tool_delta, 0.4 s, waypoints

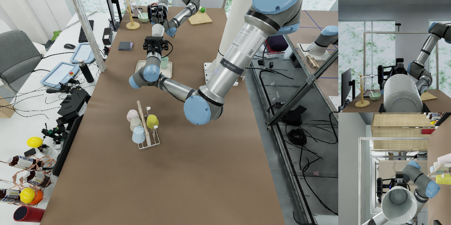R -55 576 1072, -5 1 -100, 1 100 1, 86. L -66 579 930, 5 0 100, 100 0 -5, 61. Camera 1013, 0 82 57, 100 -1 0

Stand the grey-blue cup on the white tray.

R506496584500499500501 L500501500500500500460
